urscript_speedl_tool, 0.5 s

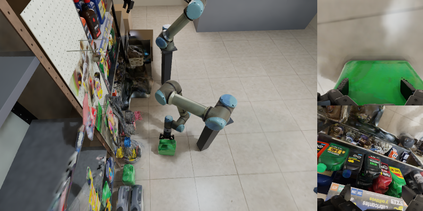R -273 690 1445, -45 87 -20, 41 0 -91, 88. L 79 1624 672, -5 93 -37, 99 1 -10, 87. Camera 1128, 0 82 57, 100 0 0

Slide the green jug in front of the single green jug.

speedl(in_tool([0.000, 0.000, 0.000, 0.00, 0.00, 0.00]), a=5) # right
rq_move(0) # right
speedl(in_tool([-0.061, 0.017, 0.025, 0.10, 0.01, 0.24]), a=5) # left
rq_move(0) # left
